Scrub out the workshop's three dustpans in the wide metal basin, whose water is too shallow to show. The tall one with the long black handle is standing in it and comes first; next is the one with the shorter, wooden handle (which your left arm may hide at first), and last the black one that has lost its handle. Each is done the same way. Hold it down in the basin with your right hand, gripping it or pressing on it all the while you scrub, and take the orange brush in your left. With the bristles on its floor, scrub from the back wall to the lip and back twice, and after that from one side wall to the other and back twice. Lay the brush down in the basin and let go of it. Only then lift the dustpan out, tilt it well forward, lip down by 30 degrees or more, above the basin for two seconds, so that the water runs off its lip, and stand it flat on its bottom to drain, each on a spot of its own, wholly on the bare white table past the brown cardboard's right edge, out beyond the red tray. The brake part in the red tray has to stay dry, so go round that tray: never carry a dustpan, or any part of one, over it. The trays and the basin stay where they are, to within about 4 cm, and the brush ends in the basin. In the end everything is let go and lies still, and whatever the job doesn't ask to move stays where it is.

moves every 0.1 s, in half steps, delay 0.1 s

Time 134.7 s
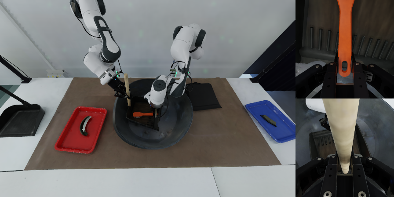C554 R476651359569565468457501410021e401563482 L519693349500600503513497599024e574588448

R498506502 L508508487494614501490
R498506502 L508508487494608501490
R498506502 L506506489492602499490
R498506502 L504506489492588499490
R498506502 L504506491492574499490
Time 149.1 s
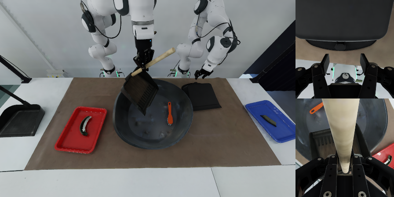C554 R499597364507598483440491421021e422572459 L619670430498599515401500483065e626574536

R485442503486510499490 L507528518490502498500
R485442503486510499490 L508526514490502498500
R485442503486510499490 L508524514488500498500
R487448506488510500490 L508524512488500500500
R488462510494506501490 L508520512488500500500
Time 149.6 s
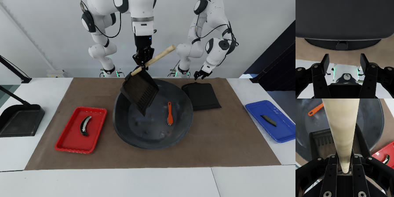C554 R499592363507597478437487423021e422572460 L620673431498599516401501483065e626574536

R490480510 L506516509490500500500
R493494507 L503510507490502500500
R495500503 L503506507488502498500
R496502501 L501506504488502498500
R496502501 L501506504488500498500
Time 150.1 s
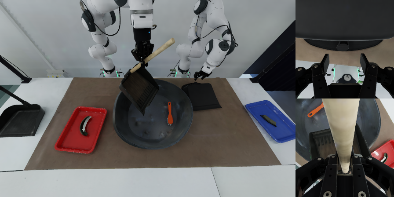C554 R498590364506597478437487424021e422572460 L620674432497599516401500483065e625575537

R496502501 L501506504488500498500
R496502501 L501504504488500498500
R496502501 L501504504488500498500
R498502502 L501504506488500498500
L501504506488500498500
L501504506488500498500
L501504506488500498500
L501504506488500498500
L501502506490500498500
L499498504492500501500
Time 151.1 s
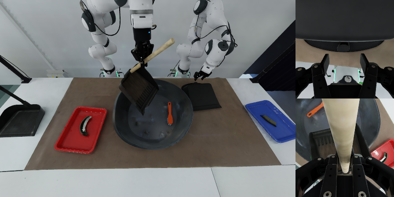C554 R498590364506597478437486424021e422572460 L621676432498599513401500483065e625576538

L498494500494500501500e510516522
L498492498
L499494496
L499494496
L499494496
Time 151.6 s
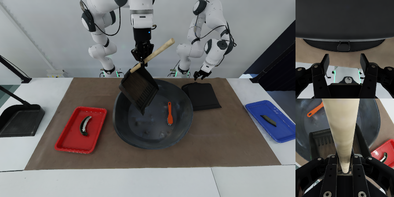C554 R498590364506597478437486424021e422572460 L621676433498599512401500484065e626577541

L499494496
L499494496
L499494496
L499494496
L497496495
L497496495
L496498497
L496498497
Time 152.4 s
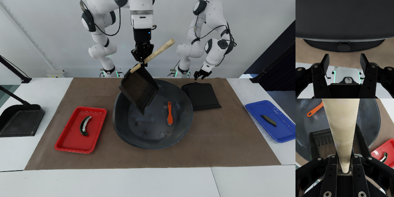C554 R498590364506597478437486424021e422572460 L621675433498599511401499484065e626578542

L496500497
L496500497
L496500497
L496500497
L496500497
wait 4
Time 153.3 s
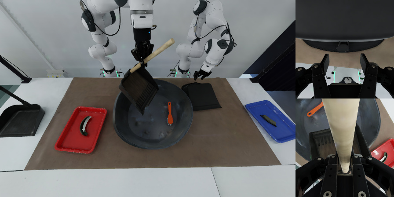C554 R498590364506597478437486424021e421572461 L620675432498599511401499484065e627578542

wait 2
R484496475497504495490 L502518500
R467492449494508489490 L502538502
R461492438492508488490 L501546504
R452496428493510484490 L499556508
R452500428493508482490 L499558508
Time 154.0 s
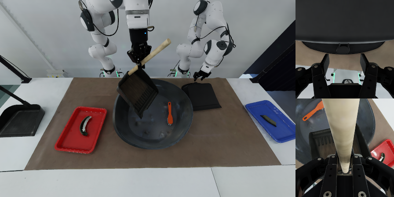C554 R492589356507596473432485428021e420571460 L620679432497600509401499484065e627578541

R453504426494508479490 L501560508
R464504444497504483490 L505550507
R463506446495504483490 L507544507
R464504442493504480490 L507538505
R459504434492504478490 L509536506
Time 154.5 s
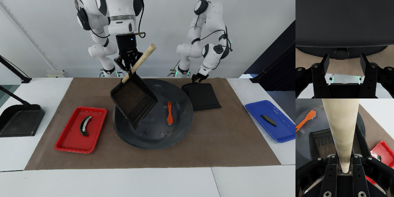C554 R484590343513593466425487435021e416571460 L619686433497600509401498484065e627577539

R465504447495502483490 L509532506
R464510444493504482490 L509532506
R464512440491506482490 L509534506
R464516432490508480490 L509536506
R469514446493506482490 L509532506
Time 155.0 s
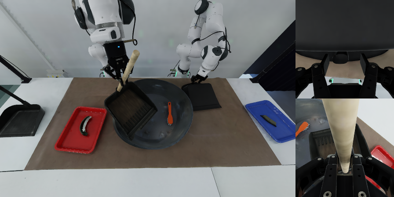C554 R475592330518589459420489442021e413570459 L619689433497600509401498484065e627575537

R468516443491508482490 L511526506
R468518441490508480490 L511520506e499490484
R464522430488512477490 L511516506e501492486
R471518446491510482490 L507514505
R470520444489512482490 L503512505
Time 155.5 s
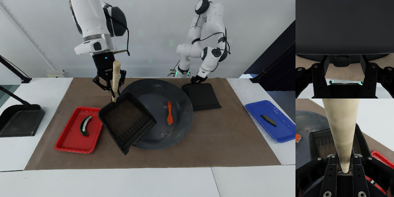C554 R467597318521585451414491449021e411570459 L620691434497600509401499484065e627575536

R473522438488514479490 L503510505
R471526427486516477490 L503510505
R477524439490514480490 L504510503
R476528432487514481490 L504508503503500496460
R479530425486516479490 L506508503503500496460
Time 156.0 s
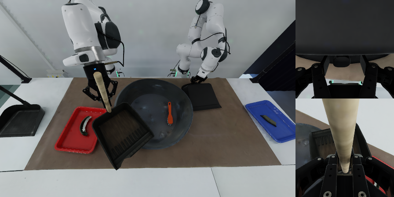C554 R459602308522578441409494458021e409571457 L620691434497600510401499484054e628575536

R478534412482518478490 L504508503502500498460
R484530424485516481490 L504508503502500498460e506498491
R483532417487516483490 L504508503502498498465e508498491
R482530411487516483490 L502508502502498498465
R479530403483518483490 L502506502502500498465
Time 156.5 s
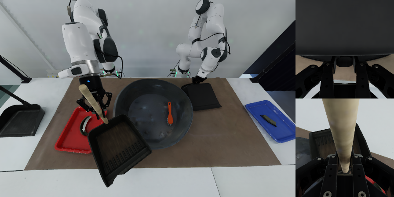C554 R453609296521571432405498468021e409573453 L620692434498599510401499484035e628575536

R485522414486514485490 L502506502
R483514407490516488490 L502506502
R482504399494516491490 L502506502
R476492386493520493490 L502506502
R484488397495516495490 L502506502
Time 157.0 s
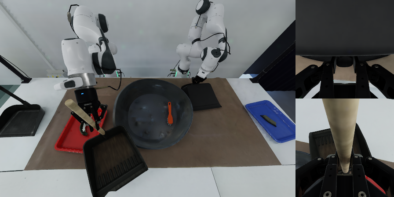C554 R448612286518567428403501477021e410577446 L620692434498599510401499484035e629575536

R473496402496516497490 L502506502
R465502406498518500490 L502506502e513502494
R448504405498520500490 L502506502e515502495
R458502419498518502490 L502506502
R453504426496518501490 L502496502
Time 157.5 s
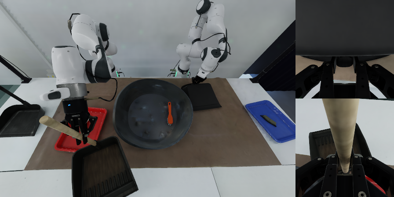C554 R437613273510567426401502489021e411585436 L620692434498599510401500484035e630575536

R446506431496518499490 L502484502
R433508433498520500490 L502474502
R445506443498518500490 L502472502
R439508446498518500490 L505456495
R436510450498518500490 L505442487
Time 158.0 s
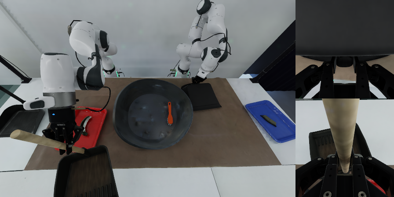C554 R424615266501566425400502500021e410592430 L620690433499599510401500484035e631576536

R426512452498520502490 L506432479
R441510458498518502490 L501438482
R436510464498518502490 L498434479
R434510470498520500490 L494432479
R424512474498522500490 L493426474503498505490
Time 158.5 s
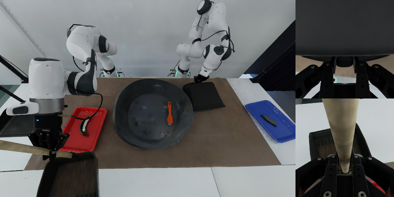C554 R411617262493566426401502511021e408595427 L622683429501600509401502484035e632576536

R438510474498518502490 L492434478503498505490
R435510480498516502490 L492450488503498505490
R432512481498514502490 L491468496503498505490
R423514486498514502490 L489478504505498505490
R437512486498512502490 L487482506505498505490
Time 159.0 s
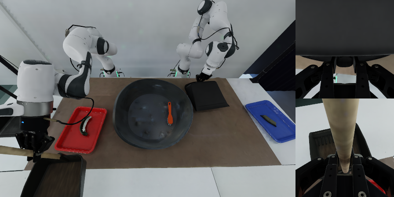C554 R396618262485566427402502521021e406596426 L623677426501600509401502484035e633576535

R435516488498510502490 L487482506505498505490
R434516492498508500490 L487482504505498505490e504502499
R426518492496508499490 L489482504505498505490e504502499
R441516491496504499490 L489482504505500505490
R438514493496504499490 L491482502503500505490
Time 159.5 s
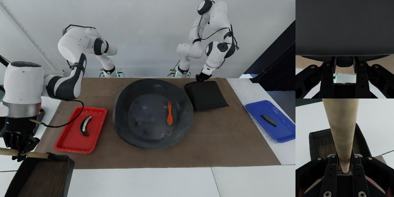C554 R379621263479566428404501529021e402596425 L622677426500600509401502484035e633576535

R438514497496504497490 L493482503503498505490
R429514497 L493482503503498505490
R446510496496500497490 L493482503503498505490
R442510497498500500490 L493482503503498505490
R437510499498500500490 L493482503503500505490
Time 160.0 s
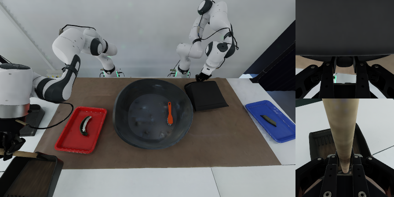C554 R365623264476566429406501534021e398596425 L622677426500600509401502484035e633576535

R431512499498500500490 L493482503503500505490
R444510496 L493482503503500505490
R440512497498498500490 L495482503503500505490
R438514497496500499490 L495482503503500505490
R429516497 L493484503
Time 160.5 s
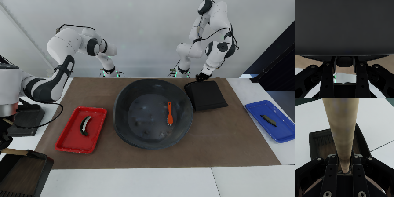C554 R350624267473567431408502538021e393596425 L622677426501600510401502484035e633576534

R444514494496498501490 L491486502503500505490
R442518497498498502490 L491488504503500507490
R439520499498498502490 L493488503
R433522502496500501490 L495490503
R446520496 L495492503
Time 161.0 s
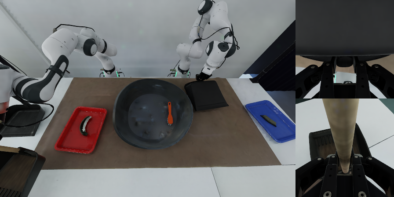C554 R337627270470567432409502541021e390596426 L622676426500599510401501483035e634576534

R441520499 L495492503
R439522501498498502490 L495492503
R430524505498498502490 L495492503
R443520500 L495492503
R439520499496498501490 L496492501e511506504
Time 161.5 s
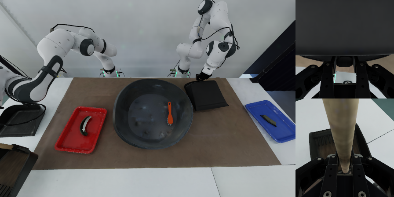C554 R322630275468567433410501544021e385596426 L622676427499599511402501482035e634576534

R437522499496498499490 L498494502e511508504
R431524499494498499490 L498496500
R444520494
R442522495496498501490
R438522495
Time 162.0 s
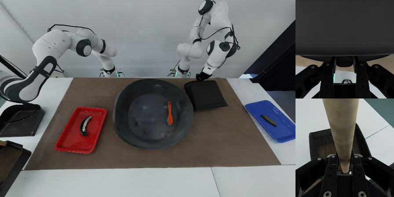C554 R307633280465567435412501548021e380597427 L621675427498599511401500483035e635577534

R431522497496498501490
R443518489494496501490
R437516488494496501490
R435518488494496501490
R425518488494496501490
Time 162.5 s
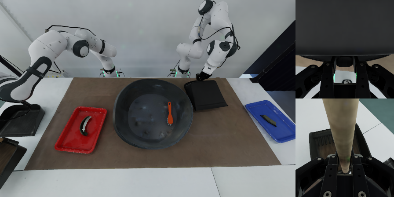C554 R295636285464568436413501550021e376599427 L621675427497599511401499483035e635577535

R438514484494496501490
R438520484494494501490
R444522482494494501490
R449524480494494501490
R453522481494494501490
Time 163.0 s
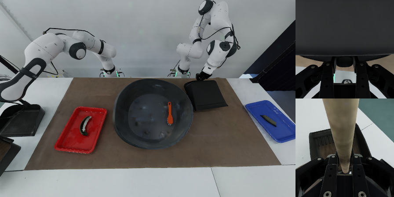C554 R281640289463567436414501551021e370603427 L621675427497599511401499483035e635577535

R470516476494494501490
R485520473494492501490
R498522469494492501490 Le510506502
R502524468494492501490 Le510506500
R502524468494492501490
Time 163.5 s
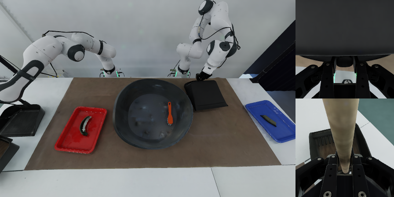C554 R277644289463567436414501552021e367606426 L621675427497599511401499484035e635577535

R499524471494494501490
R499522471494494501490
R499522473494494501490
R499520473494494501490
R499514473494494501490
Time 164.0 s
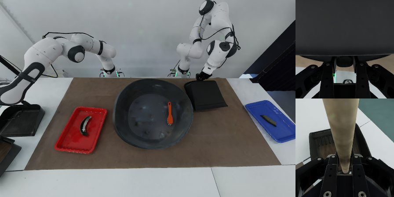C554 R277648289463568437414501552021e367607426 L621675427498599511401499485035e636577535

R501510474493492503490
R501504474493492503490
R503504474494492501490
R502504476494494501490
R502504476494494501490
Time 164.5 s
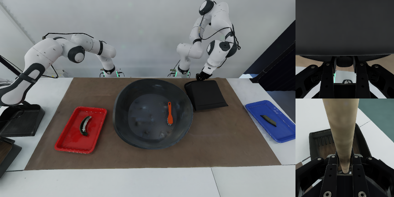C554 R277648289462567436414501551021e367607425 L621675427498599511401499484035e636578535

R502504476494494501490
R502504476494494501490
R502504476494494501490
R502504476494494501490
R502502476494494501490
R500498480496496501490
R499494486
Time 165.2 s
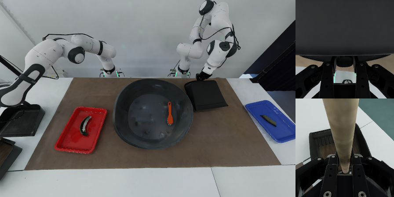C554 R277650287464566435413502550021e367609425 L621675427498599511401499484035e636578535

R498490489
R499488492
R501488494
R501490494
R501490494
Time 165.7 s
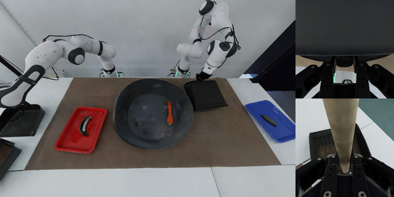C554 R277649286464566434413502550021e366610424 L621675427498599511401499484035e636578535

R501490494
R501490494
R501492494
R501492496
R501494496
R501494496
R501494496
R501496496
R500496498
R500496498
R500496498
R500496498
R501496496
R501496496
R500496498
R500496498
hold
R502496498
R502504498 L499472492499498504490
R502512498 L499444484496496509490
R502516498 L500430480496496511490
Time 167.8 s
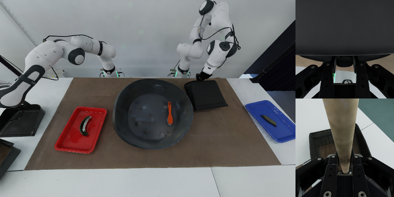C554 R277650286464566434413502549021e366611424 L622673426498599511402500483035e637578535

R502518498 L495410473495496517490
R502516498 L487398471494496523490
R502516498 L483390468495498528490
R502512500 L482410474496500524490
R502514500 L481410472495500526490e501498494
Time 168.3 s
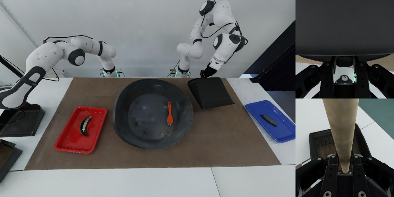C554 R277652285464565433413502549021e366612424 L623658421489599507403491478035e638579536

R504518503 L475408469495500528490e500494490
R504522503 L474400465493500529490
R503522505 L477416469494502523490
R503520505 L468418464493500527490
R503520505 L455418457494500531490
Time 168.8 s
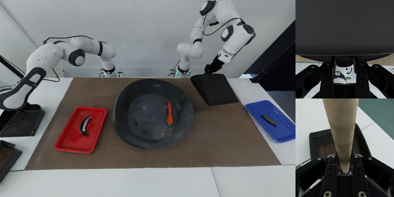C554 R277653285464565433413502549021e366612423 L621644417477597502405478476035e640579535

R505520505 L446412451493498537490
R505520505 L457430459495500529490
R505520505 L448436454492498531490
R505520505 L436440448491496535490
R505520505 L429440444491496537490e498482467
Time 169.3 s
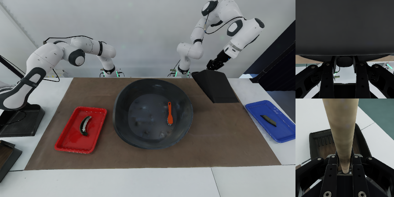C554 R277653285463565433413502549021e366613423 L613634411460591498412460475035e643579532

R505520505502500498540 L419444434489492539490e498482467
R505520505502500498540 L413450429488490541490
R505520507502500498540 L418458428489490537490
R503512505502500498540 L414462427489490539490
R501502504502500500529 L410466426489490539490
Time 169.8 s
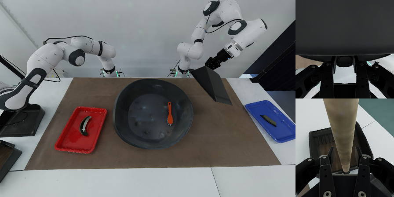C554 R277656285464565433413502549058e366613423 L601627404443581492422443474035e645579529

R501496504502500500515 L413468431489490539490
R501494504 L412470435489488539490
R501494504 L410470435488488541490
R501494504 L416470438487488538490
R509486518 L416468438486488540490e508494469
